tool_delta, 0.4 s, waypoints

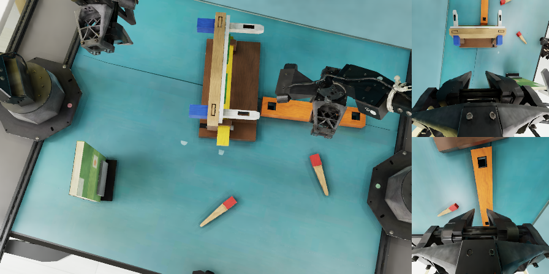R 267 911 277, 2 100 -1, 22 0 97, 31. L -143 696 375, 45 89 -4, -9 0 -100, 38. Camera 979, 0 97 23, 100 0 0

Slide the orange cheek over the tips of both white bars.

R504518499499501489501 L500500500500500500501
